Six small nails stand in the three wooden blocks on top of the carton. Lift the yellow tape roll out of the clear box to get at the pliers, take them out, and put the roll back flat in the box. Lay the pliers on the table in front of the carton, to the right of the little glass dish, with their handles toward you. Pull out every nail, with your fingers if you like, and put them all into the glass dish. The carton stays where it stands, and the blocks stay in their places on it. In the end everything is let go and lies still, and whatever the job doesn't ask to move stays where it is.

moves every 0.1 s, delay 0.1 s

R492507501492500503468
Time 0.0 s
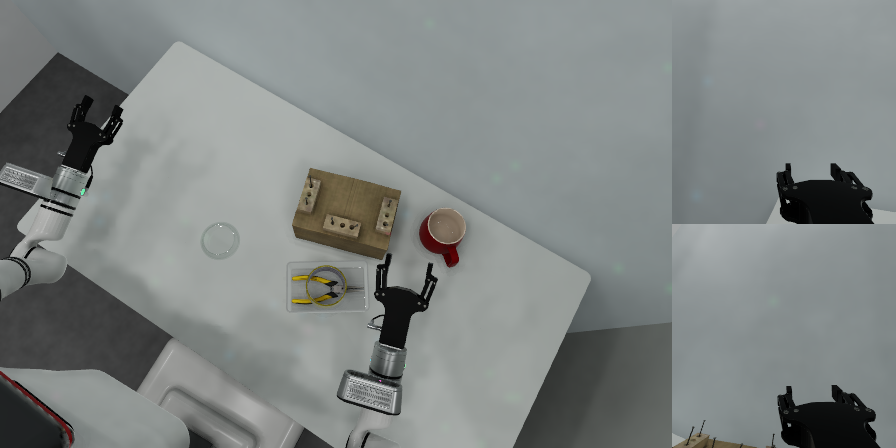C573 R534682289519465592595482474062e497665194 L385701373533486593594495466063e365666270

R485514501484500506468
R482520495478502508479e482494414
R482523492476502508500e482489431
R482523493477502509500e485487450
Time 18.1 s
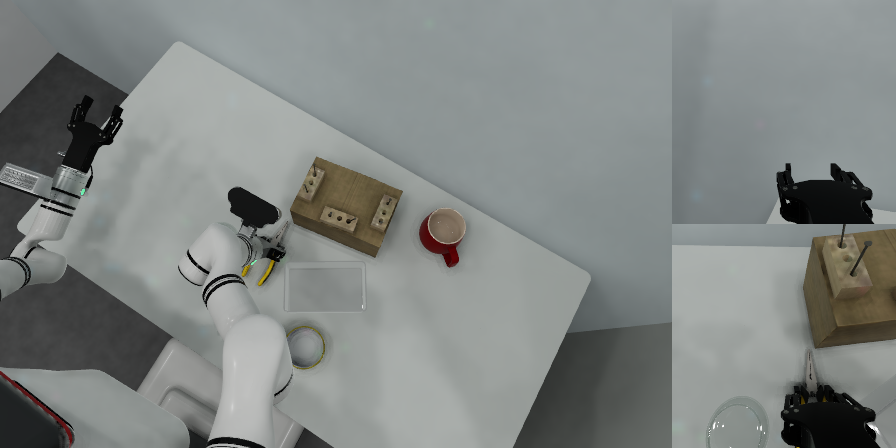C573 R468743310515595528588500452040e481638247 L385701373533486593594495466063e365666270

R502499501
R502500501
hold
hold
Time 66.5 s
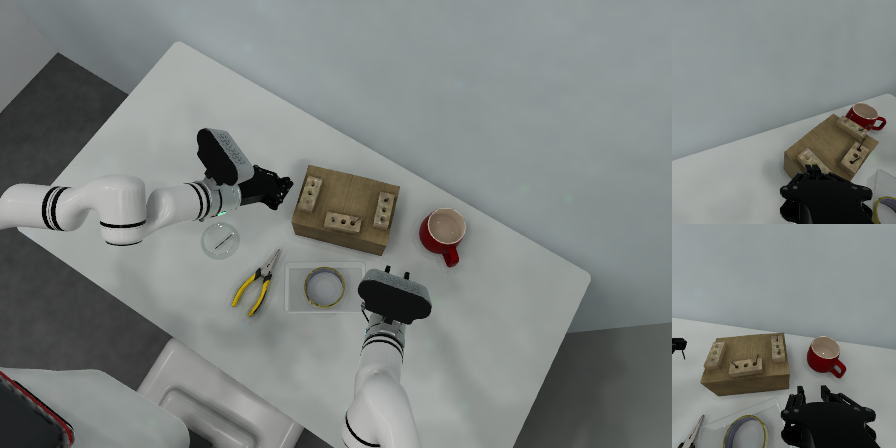C573 R531702287521574564595500468029e536614194 L476702330556573540559499419004e377642301

L479499494496498505497e493501500
L471501486493498507497
L466501485493498509497
L479500494497499505497
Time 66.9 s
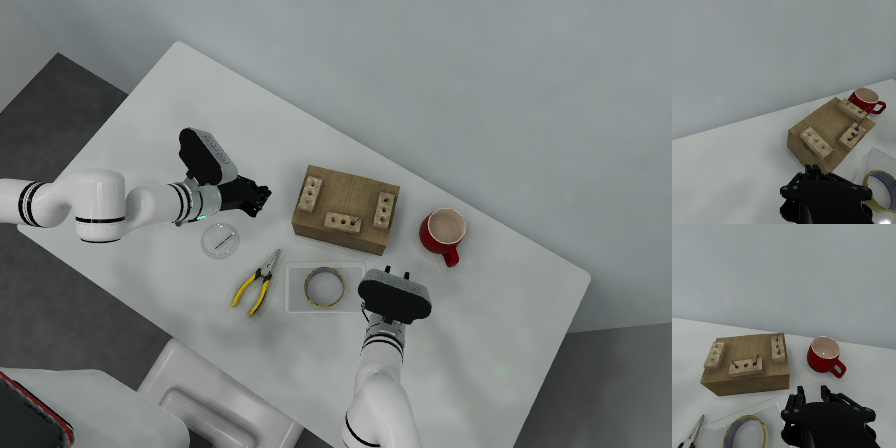C573 R531702287521574564595500468029e536614194 L466703325548580535561498421004e375641302

L480502493496499505497
L472506488493498508497
L468508487493498510497
L474515489493499510497
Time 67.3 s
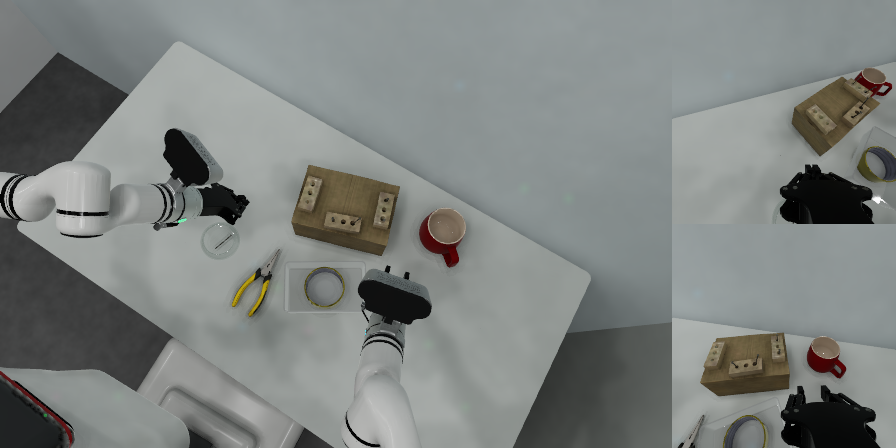C573 R531702287521574564595500468029e536614194 L456705321539587529563498422004e373639303

L479524491492498510497e504506496
L481525492493497509497e506509494
L487530490492498508497
L489534492493499509497
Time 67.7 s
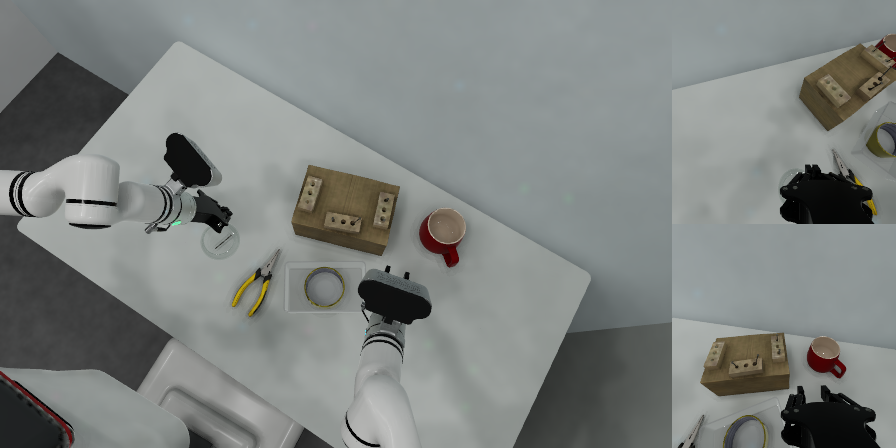C573 R531702287521574564595500468029e536614194 L448715318526594520565498424004e375641302

L491535493493498509497
L497520493495499504497
L498519495496499504497
L496524496495500505497
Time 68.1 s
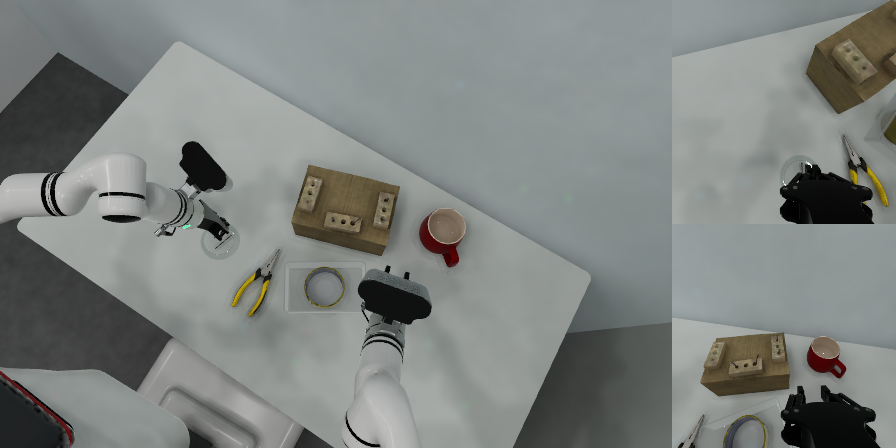C573 R531702287521574564595500468029e536614194 L444726316517598514567499426004e379642300

L496524494495499506497
L498519495496499505497
L499514495497500503497
L499511496498500502497
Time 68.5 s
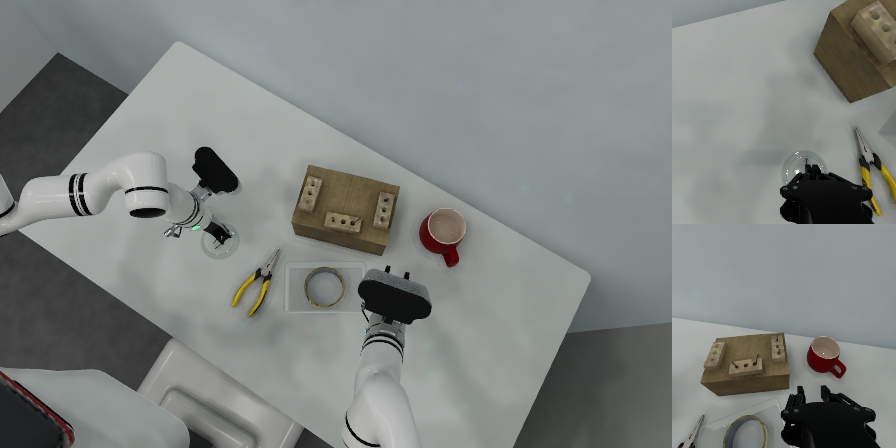C573 R531702287521574564595500468029e536614194 L442734315510599508568500427004e384643299

L499510497498500502497
L500509498498500502497
L501508498498500502497
L501507497
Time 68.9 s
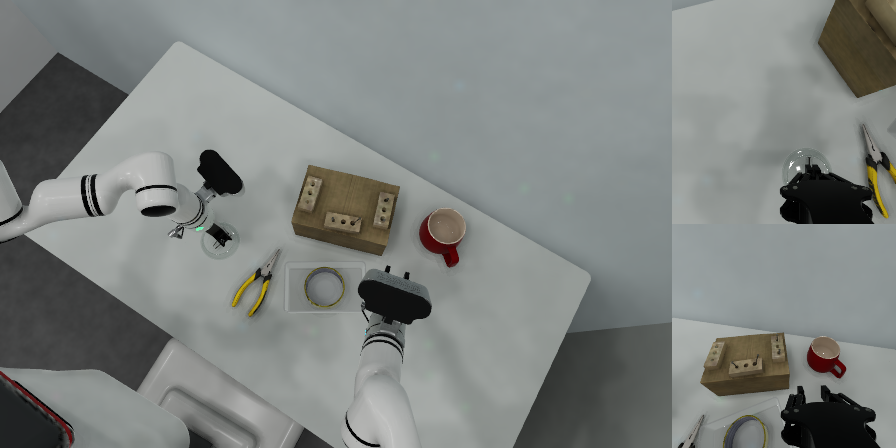C573 R531702287521574564595500468029e536614194 L442738315506600506568500427004e387644297

L501506497498499501497
L500507498
L501504499
L502501498
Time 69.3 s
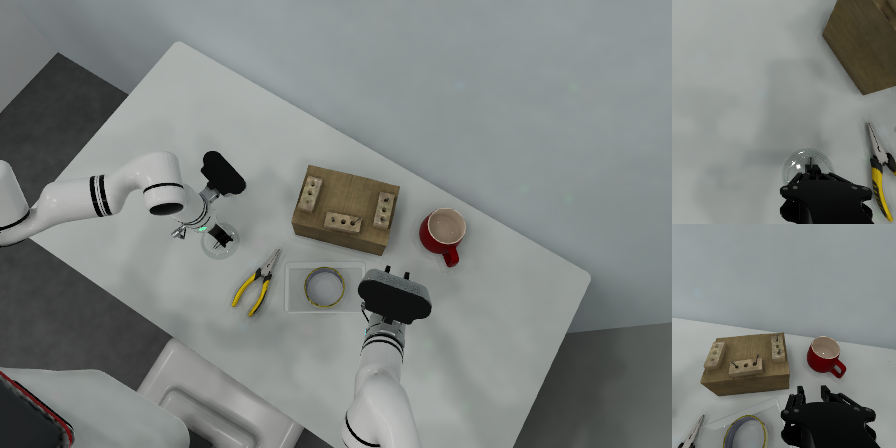C573 R531702287521574564595500468029e536614194 L441740314505600504569500427004e389644297

hold
hold
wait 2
L501496499500500501528
L501491499500500501528
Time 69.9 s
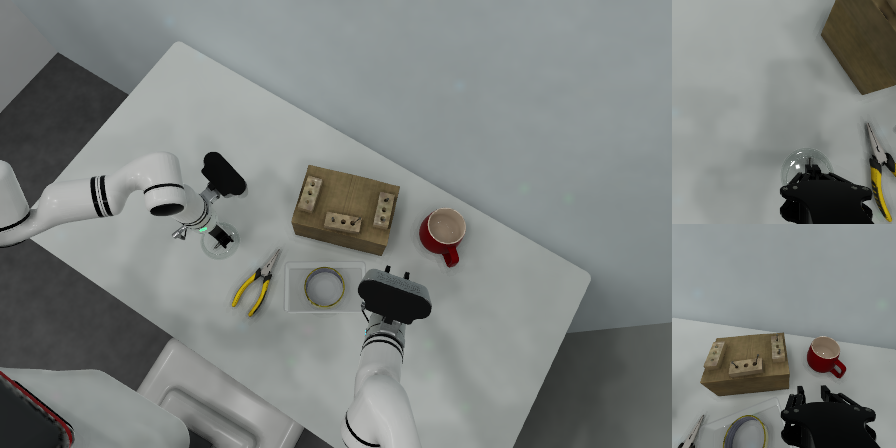C573 R531702287521574564595500468029e536614194 L442739314504600504569500427018e387644297

L506480500503502496521
L510470502506504491505
L517466503508505488500
L524465504510505487500
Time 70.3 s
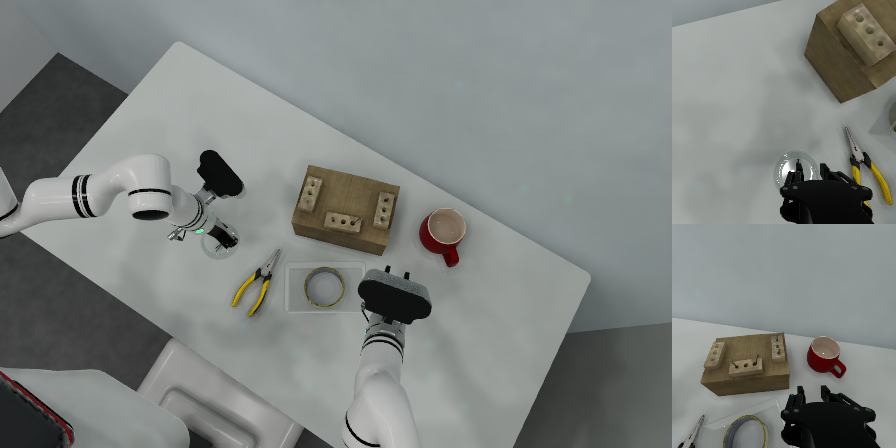C573 R531702287521574564595500468029e536614194 L449727313519598512564497423030e383643299

L533467502510505486500
L538470501510505486500
L541472500510506487500
L543472498510506487500
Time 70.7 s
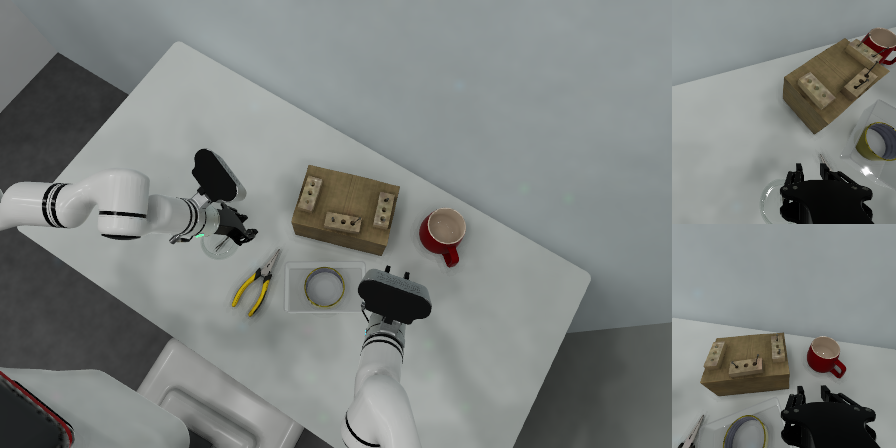C573 R531702287521574564595500468029e536614194 L463716314536591522559496419030e381643299

L541478497508506487500e506510491
L537485497507505488500e505513489
L529492497505503491500
L531495496506504491500
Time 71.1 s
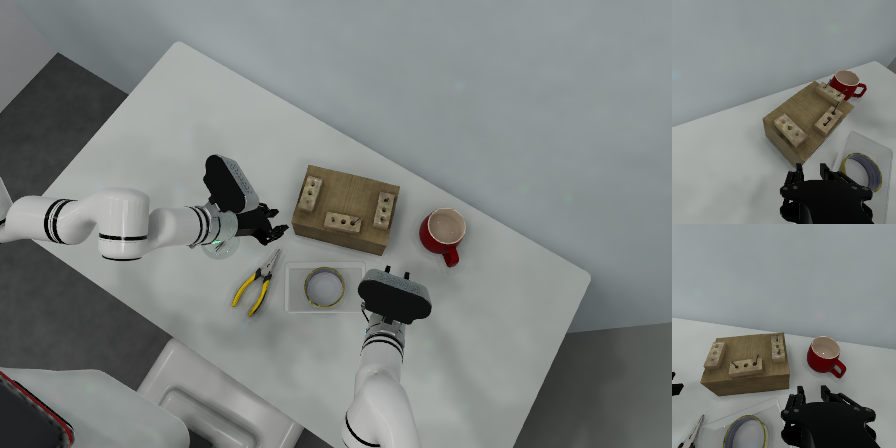C573 R531702287521574564595500468029e536614194 L478708313552580528552496415030e383646296

L534497499507504490500
L532499497506504491500
L528503500505503492500
L525505502505503492500
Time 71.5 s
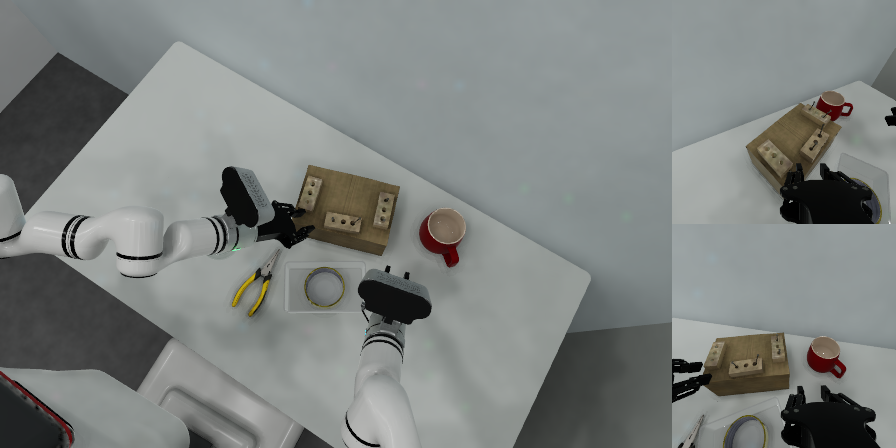C573 R531702287521574564595500468029e536614194 L493707314565568533547498412030e386650292

L520506503504503494500
L517505502503502495500
L512503502502501496500
L509504501502501497500e504497502
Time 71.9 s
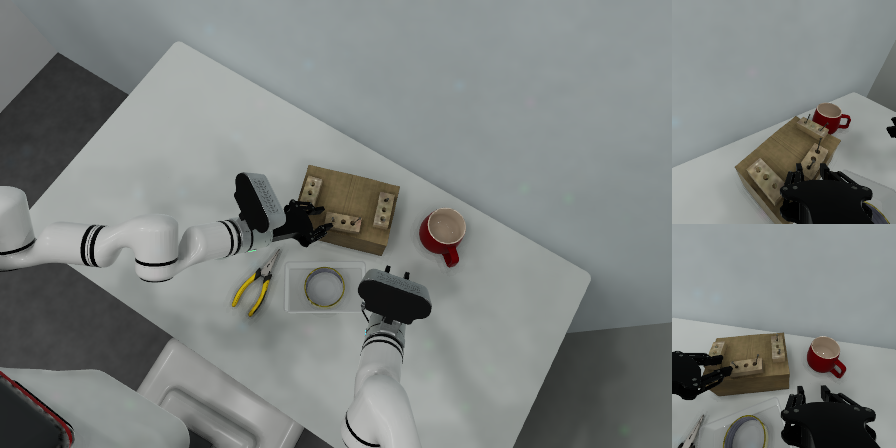C573 R531702287521574564595500468029e536614194 L499709315571562534545498411030e387652290

L507505503502501498500e503495504
L506502506503502498500
L506502505502501498500
L505504503501501498500
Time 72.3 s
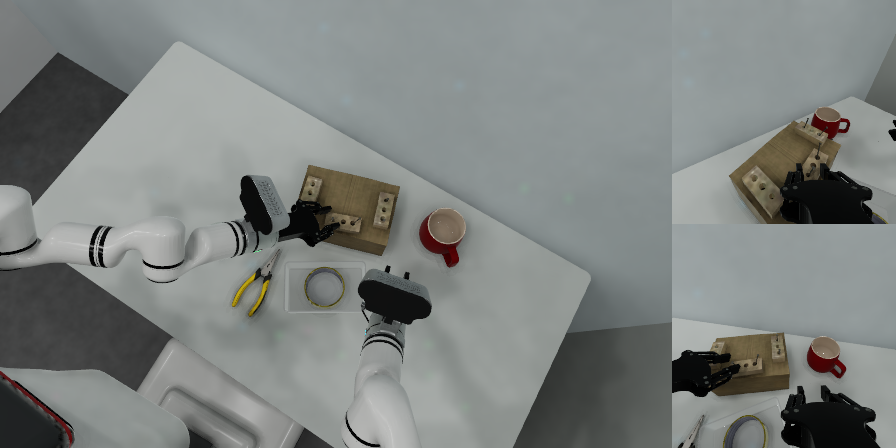C573 R531702287521574564595500468029e536614194 L501710317573559535543499410030e388651290

L506503501501501498500
L505503502
L503502501e503496503
Le501496504
